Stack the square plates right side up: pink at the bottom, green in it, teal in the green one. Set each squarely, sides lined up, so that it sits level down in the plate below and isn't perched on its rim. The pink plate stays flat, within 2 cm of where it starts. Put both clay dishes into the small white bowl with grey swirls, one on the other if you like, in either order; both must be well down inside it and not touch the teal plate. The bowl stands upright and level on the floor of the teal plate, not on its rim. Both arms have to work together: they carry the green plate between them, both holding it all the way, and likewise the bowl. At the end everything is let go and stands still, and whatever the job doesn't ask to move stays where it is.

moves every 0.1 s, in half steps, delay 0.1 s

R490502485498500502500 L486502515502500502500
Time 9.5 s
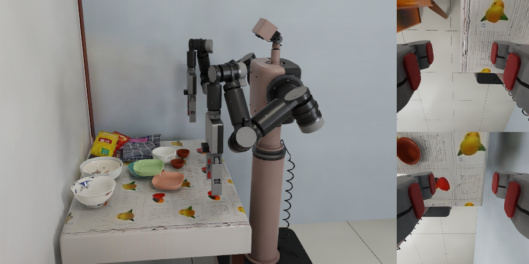C520 R492672787499600499492501600104e514619810 L516668574501600500490501600105e540615557

R482504464494500503500 L475506531504500504500
R465506434491500505500e494488497 L451510559507502507500e493490505
R449508408487500507500e491484489 L433514581509502509500e489490513
R440510401487500509500 L424516589509500511500
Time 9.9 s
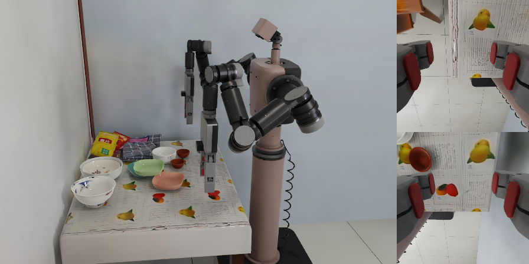C520 R486673777496600495492505600106e513618809 L508669583497600504490496599106e539615559

R437512391487500509500 L419516598511502511500
R438512387485500508500 L417516600511502511500
R440510387485500508500 L417516602511500511500
R439510389485498508500 L419516602513500511500
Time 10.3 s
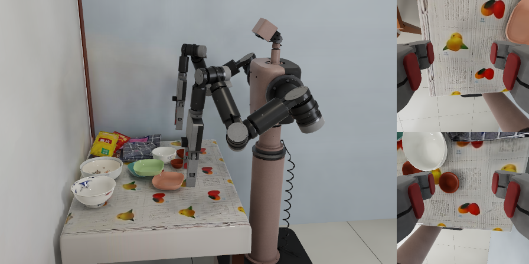C520 R472675755489598485492514599106e511617801 L490672603488599512490487599105e535615566

R438510387485498508500 L421516602513502511500
R438510387485500508500 L421516600511502511500
R440510387485500510500 L419516602511502511500
R439510389485500508500 L419516602511502511500e489506563
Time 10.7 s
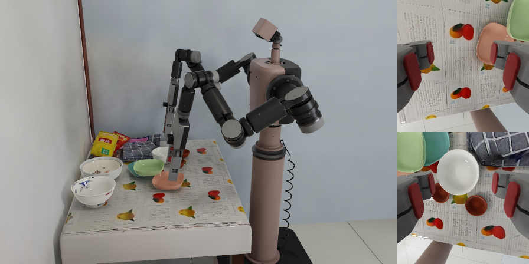C520 R458677732482595475490523597106e509616791 L471676624479595521492477597105e532615576

R437510389485500508500 L421516602511500511500e491504565
R443510395487500509500 L427516601511500511500
R448510402487500507500 L432514591511502511500
R463506430489500505500 L453510567507502507500
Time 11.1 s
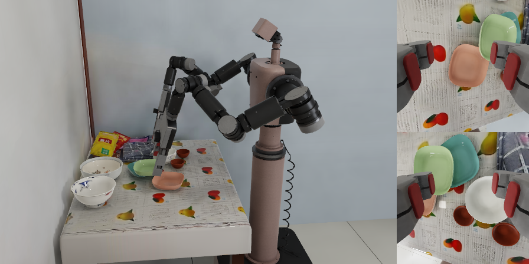C520 R445680710476591466488532594106e509615781 L454679644471591529494468594106e530615588

R479502454494500503500 L471508543504502504500
R491500475 L488504523
R499498488 L501502510
R501498494 L503500506
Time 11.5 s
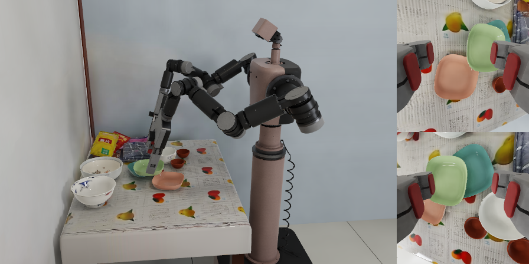C520 R441680703474589463487535593106e510613776 L448680651468589532495465593106e529614592

R501500494 L504500504
R502500496 L504500504
L503500506
L504500504
L502502502
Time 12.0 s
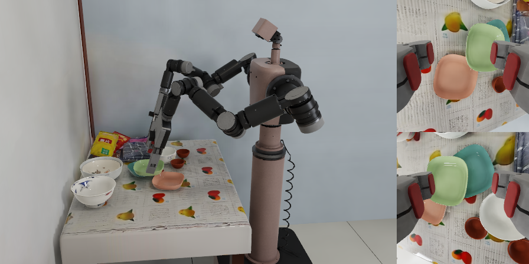C520 R441680702474589462487535593106e510613776 L448680652468589532496465593106e529614593

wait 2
R494516497500500500460 L497514508500498498460
R491532493500500498460 L494530517502494498460
R489542491500500498469 L493542525502492498470
R487546491500500498460 L493550529500494498462
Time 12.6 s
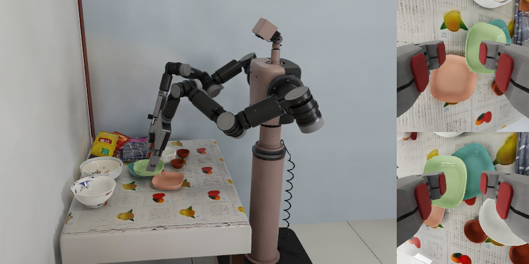C520 R439684701475589462488536593043e510613774 L447684654468589532493464593042e530615595

R489548491502500496507 L495550530500494498507
R489546489 L495548528500494498500
R493538487 L498544522
R499536488500500500505 L500538518500498498500
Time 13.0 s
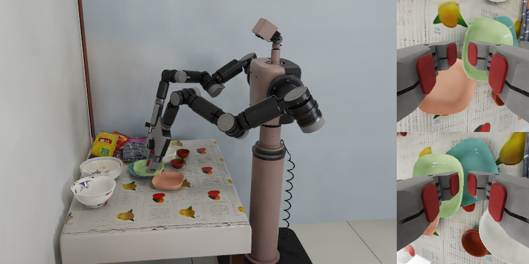C520 R437694699476590463488535593025e511612770 L445694660467589531488464593026e531617600

R501532490 L499532514
R503528490 L499528510
R503516494500500500489 L501518506500500500486
R502506496500500500485 L502508502500500500484
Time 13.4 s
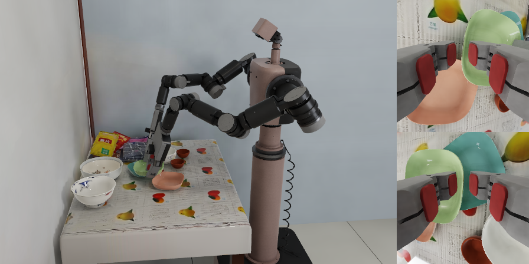C520 R437700697476590463488535593020e512614768 L445700662468590530487464592019e531618602

R500504500 L500504502500500500505e497494492
R500504498 L500504502e495492491
L498504498500500500506
R500502498 L500504500
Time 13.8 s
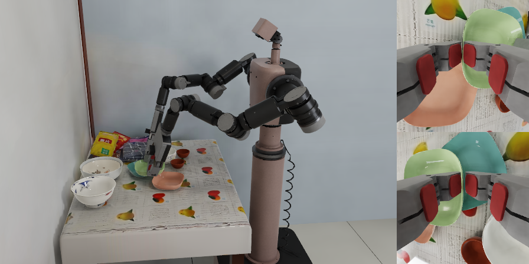C520 R437701697476590463488535593010e512614768 L445701663468590531488464592009e531618602

Re495490506
Re495490506
R498484504 L500484500
R500468500 L500468500
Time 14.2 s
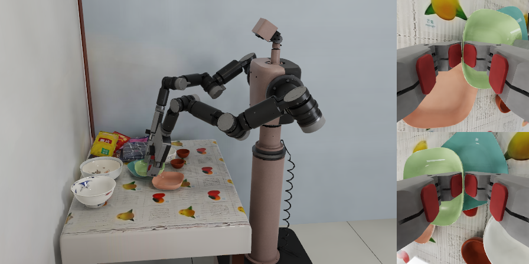C520 R437701696476590463488535593010e511613769 L445701663468590531488464592009e531618602

R500464498 L500464500
R498466500 L498466500
R500480500 L498480502
R500492500 L498492502
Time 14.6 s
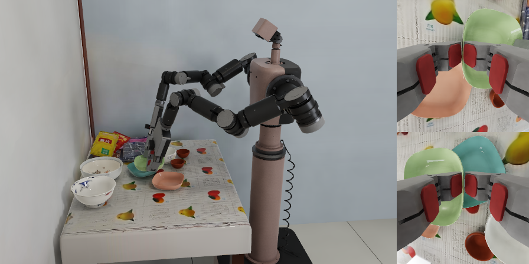C520 R437694696476590463488535593010e511610769 L445694663468589531488464592009e530615601

hold
hold
hold
hold
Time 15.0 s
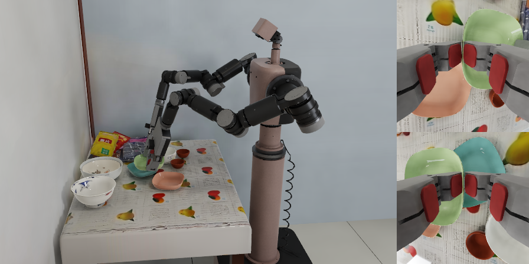C520 R437693696476590463488535593010e511610769 L445694663468590531488464592009e530614601

hold
hold
R515502490500504500500 L511502489498504500500
R530504479498508500500 L522502478498508500500
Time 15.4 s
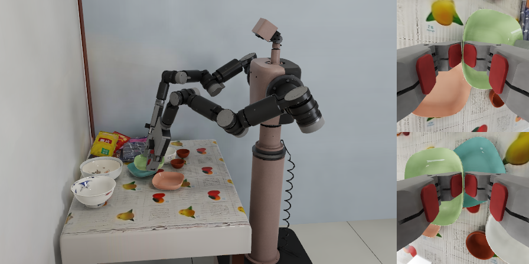C520 R437693696476590463489535593010e511611769 L445694663468590531488464592009e530615600

R552508465498510500500 L536506462498512502500
R567510455498514500500 L547506451500516502500
R574510449498516502500 L554510445498516500500
R574508449498516502500 L554510447498516500500
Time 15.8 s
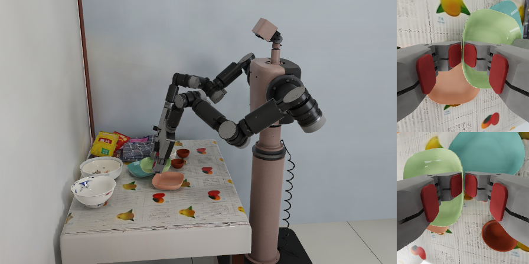C520 R448695689472589465498536593010e513622770 L454694655470590533497465594009e532623590

R574508449498514502500 L552510447498518500500
R574508447498514502500e542548448 L552510447498518502500
R550522465498510500500e541544458 L532522465498510502500
R526534481 L514536483
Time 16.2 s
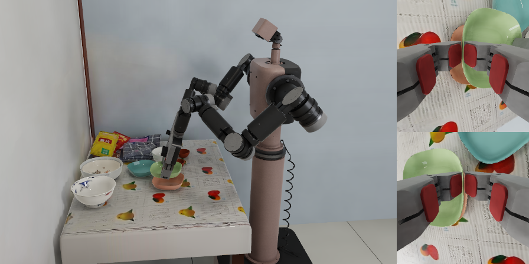C520 R463697679467588467508537592010e519631763 L464696645474590535509466594009e536630578

R509530495 L507530495
R504522498 L502522498
R500512500e511512491 L500510500
Re509508491
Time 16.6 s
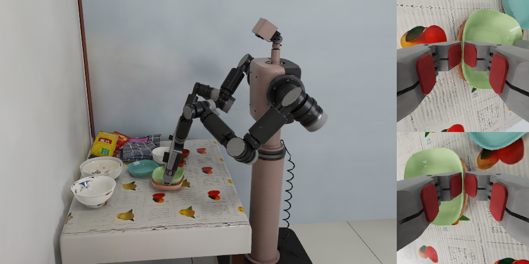C520 R465702678467588467509538592010e522636762 L465701643474590535509467594009e538633576

R502500498
hold
hold
R502498500500500500513 L500498498500502500514
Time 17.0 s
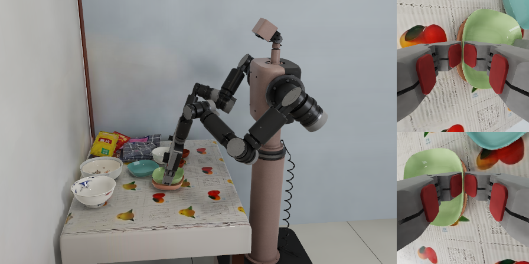C520 R465703678467588467509538592010e523637761 L465702643474590535509467594009e538633576

R502496500500500500513 L500496498500502500514
R500488504 L500492498
R499482506 L498488496
R496456520500504500540e496490496 L500462484
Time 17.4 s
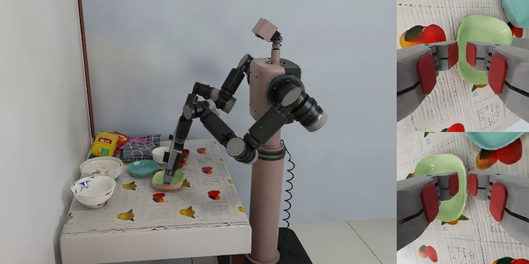C520 R465701678467588467509538592020e523636761 L466701643475590535510467594020e538632576

R494430534500506498540e490480499 L501440476
R488444537495530493540 L509422451500500500540
R484470541491554489540 L522416426500500500540
R488486541490558485529 L523422420500500502540
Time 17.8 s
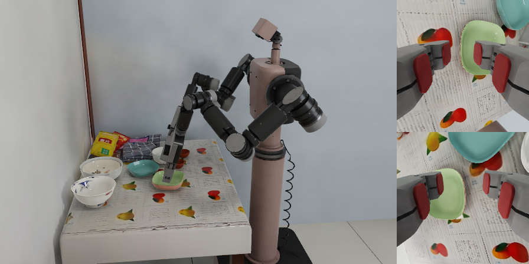C520 R463691686465589471526539588087e522633760 L468688635475590535510467594054e537627571

R486488539490560485511e495482489 L522430424500500502540
R486490539490560485500e491474493 L516450445500500500529
R484488541492558485500 L510468465502500500511
R486490539492556485500 L504484484
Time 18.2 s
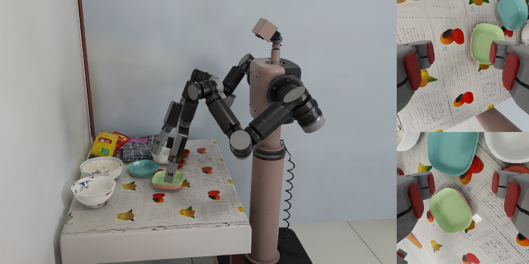C520 R460689695464591480566540564106e522630757 L472676622475590535510466594104e538621563

R488488533491554487500 L501496494
R492492523495538491500e481470508
R495494514496522496500e476472520
R493496513500510498500
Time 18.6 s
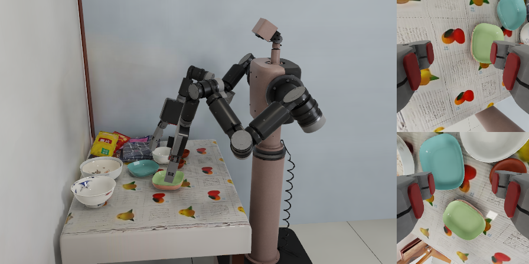C520 R458687700466593487586536535106e520624755 L472675621475590536510466593105e539621561

R498498504
hold
hold
hold
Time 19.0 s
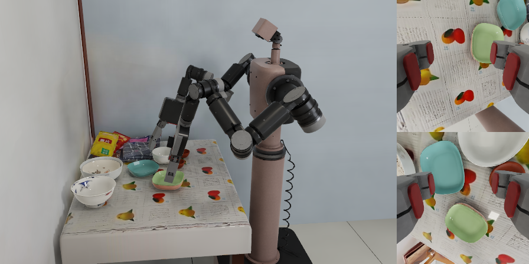C520 R457687702466594489588535533106e519623756 L472675621475590536510466593105e539621561

R494516497500500500460
R490534495500500500460
R488548495500500500468
R485554492500500500460e497510514
R485554492500502500507e495506512
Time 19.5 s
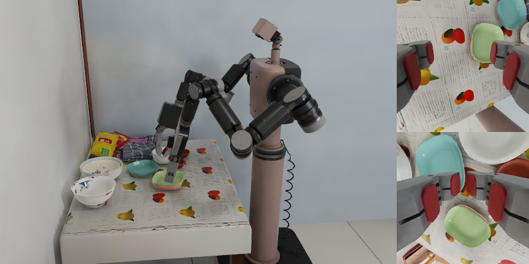C520 R455694700466593487587536533024e520625757 L472675621475590536510466593105e539621561

R484552496
R488546497
R490540497502500500505
R490532497
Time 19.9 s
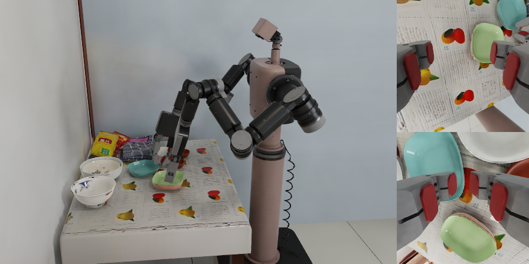C520 R452704699466593488588536532028e519627758 L472675621475590536510466593105e539621561

R492526497
R496516498500500500489
R498508498500500500485
R498504500
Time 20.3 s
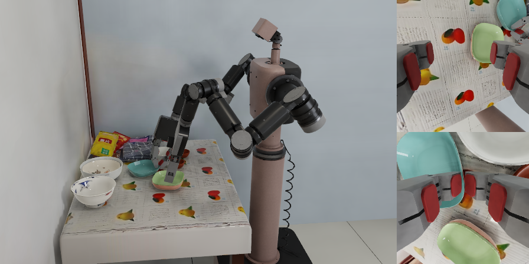C520 R450709698466593489587536532009e520627758 L472675621475590536510466593105e539620561

R498504500
hold
R500502500
hold
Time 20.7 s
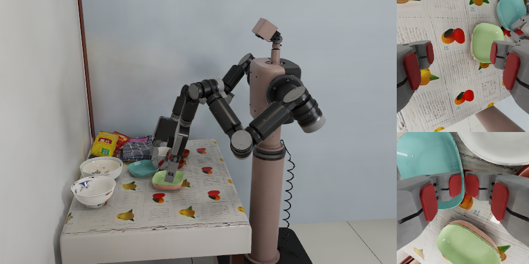C520 R450709698466593489588536532010e520627757 L472675621475590536510466593105e539620561

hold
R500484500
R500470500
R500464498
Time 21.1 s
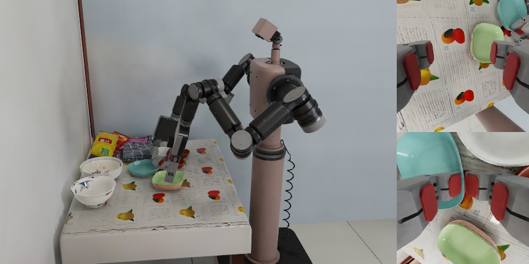C520 R450708698466593489588536532010e520626757 L472675621475590536510466593105e539620561

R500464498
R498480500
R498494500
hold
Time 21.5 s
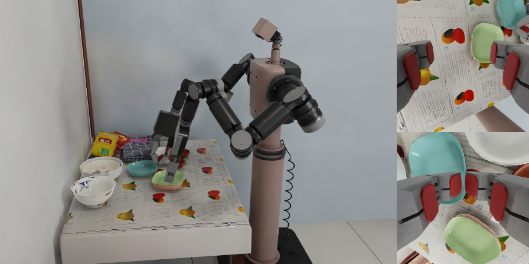C520 R450702698465593489587536533011e519623757 L472675621475590536510466593105e539620561

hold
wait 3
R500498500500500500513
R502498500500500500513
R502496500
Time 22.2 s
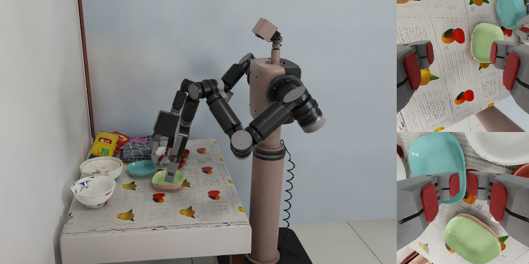C520 R450702698466593489587536533021e519623757 L472675621475590536510466593105e539620561

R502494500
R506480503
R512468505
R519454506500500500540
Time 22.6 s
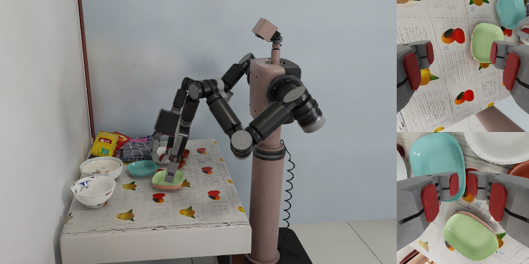C520 R451699698466593489587536533022e519623757 L472675621475590536510466593105e539620561

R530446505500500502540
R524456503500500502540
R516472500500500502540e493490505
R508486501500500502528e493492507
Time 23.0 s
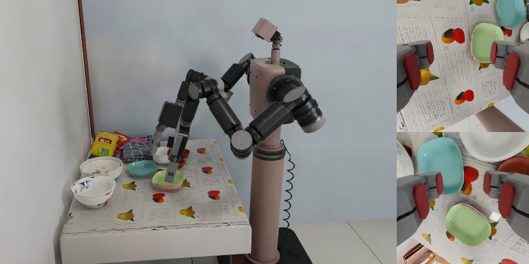C520 R456690699465593489587537533088e518622757 L472675621475590536510466593105e539620561

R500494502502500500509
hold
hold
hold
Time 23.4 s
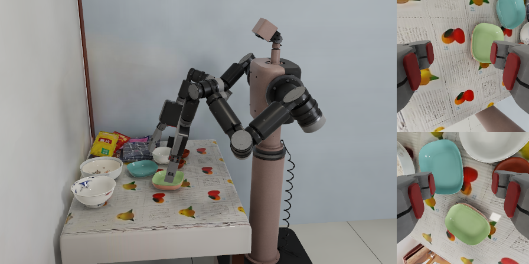C520 R457689700465593490587536532106e518621757 L472675621475590536510466593105e539620561

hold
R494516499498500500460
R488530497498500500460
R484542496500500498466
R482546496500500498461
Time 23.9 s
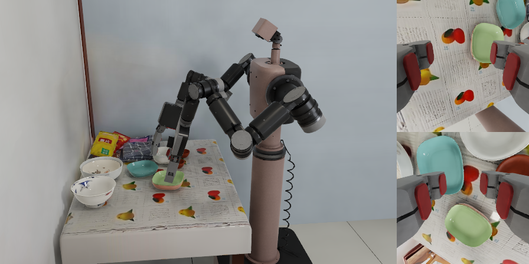C520 R455693698465593488587537532045e518622758 L472675621475590536510466593105e539620561

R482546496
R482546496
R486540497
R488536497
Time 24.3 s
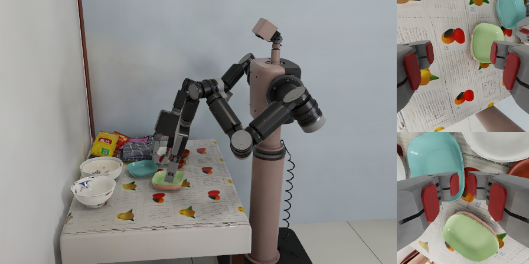C520 R451702698466593488588536532023e518624758 L472675621475590536510466593105e539620561

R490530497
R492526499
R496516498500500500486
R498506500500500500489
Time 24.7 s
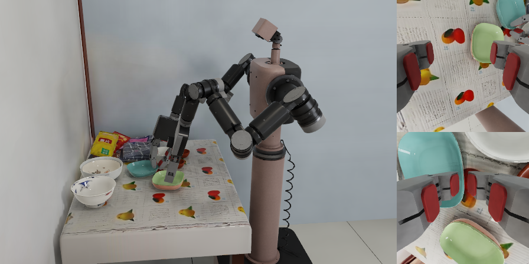C520 R449708697466593488588536532017e519624757 L472675621475590536510466593105e539620561

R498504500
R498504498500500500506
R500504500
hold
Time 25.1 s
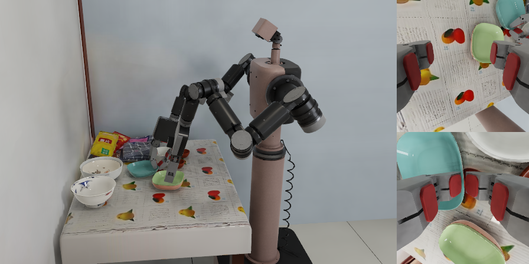C520 R449709697466593488588536532011e519624757 L472675621475590536510466593105e539620561

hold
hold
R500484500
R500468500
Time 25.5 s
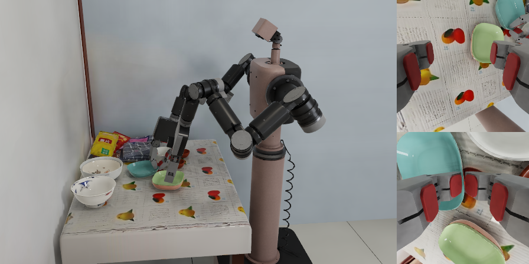C520 R449709697466593488588536532010e519624757 L472675621475590536510466593106e539620561

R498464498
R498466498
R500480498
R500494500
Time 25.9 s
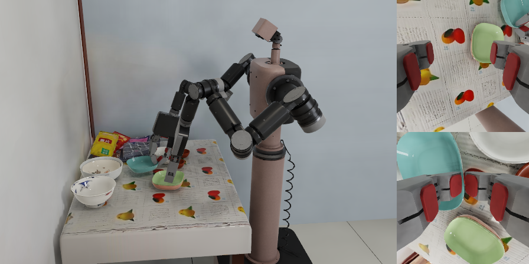C520 R449703697466593489587536532010e518621756 L472675621475590536510466593106e539620561

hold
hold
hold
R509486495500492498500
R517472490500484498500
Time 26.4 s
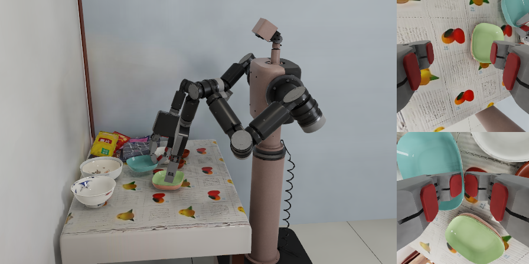C520 R449702696466593488587536533010e518621757 L472675621475590536510466593106e539620561

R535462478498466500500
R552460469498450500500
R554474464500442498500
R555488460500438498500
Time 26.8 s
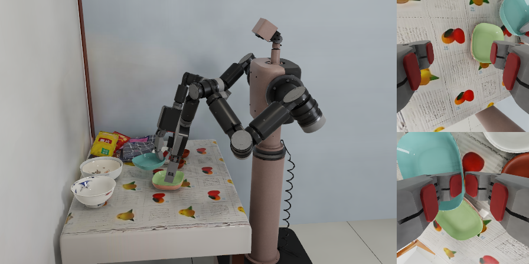C520 R458695691472594479574535558010e516621760 L472675621475590536510466593106e539620561

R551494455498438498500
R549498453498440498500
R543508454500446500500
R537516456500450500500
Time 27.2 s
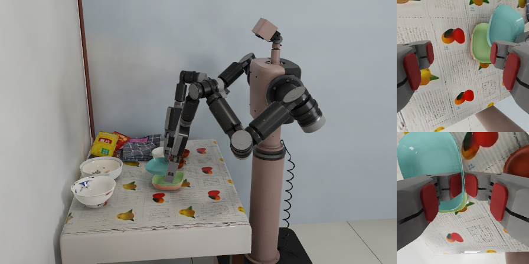C520 R469694682486594469541534585010e515618761 L472675621475590536510466593106e539620561

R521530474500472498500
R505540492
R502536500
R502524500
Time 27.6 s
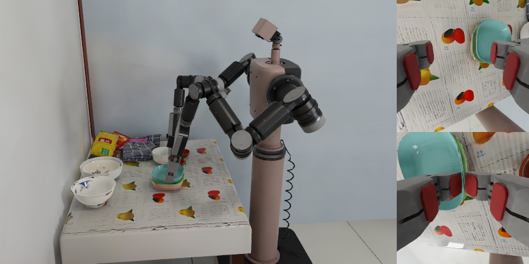C520 R473700677493594467526534590010e516616758 L472675621475590536510466593106e539620561

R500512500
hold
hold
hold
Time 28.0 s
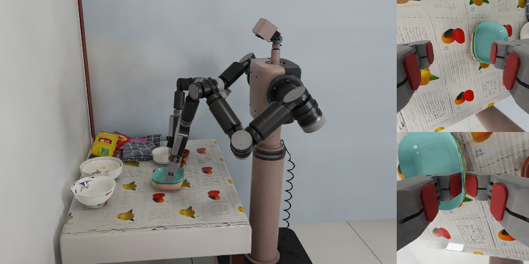C520 R473703677493594467526534591010e517618758 L472675621475590536510466593106e539620561

R500498502500500500513
R500494502500500500513
R500490502 L496500518500502504500
R502488504 L490500537501504506500
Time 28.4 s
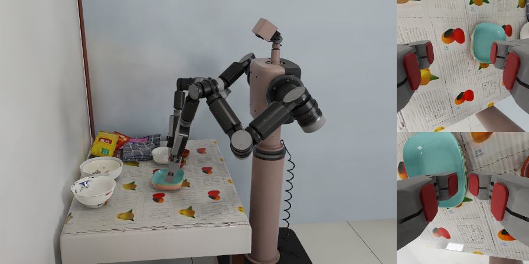C520 R473702677492594467525534591022e516618758 L472675621474590535510466594106e539621562

R500466518 L482502571503510512500
R501446532 L478504598502514516500
R491442565498500502540 L476506614504516519500
R484446597498500502540 L473506622506516521500
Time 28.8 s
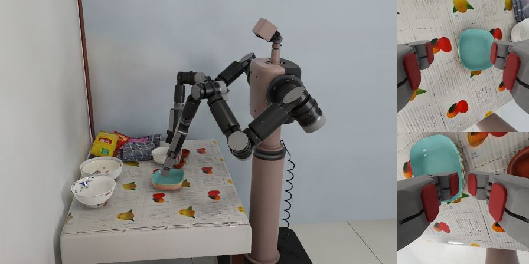C520 R473694683493594467525534591035e514617763 L468675637468586539521466592106e537624568

R480462617498502502540 L473510624504518521500
R479472618496502504540 L475512624504518521500
R481482623494502503528 L473514622504518521500
R481488623494502501510 L475516622504518521500
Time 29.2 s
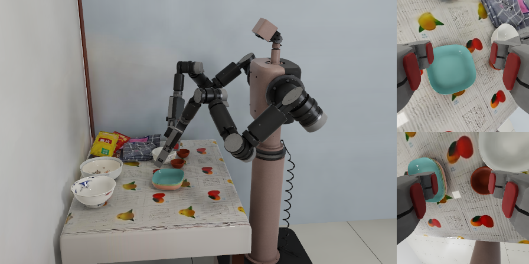C520 R469686706491593464525537589101e511622782 L461676663460579546538468587106e536630579

R481492625496502502500 L473516622506516521500e511536572
R481494625496504504500 L473518622506516521500e516536578
R482498615496504504500 L478518616504516519500
R483500607496502502500 L479518606504514519500
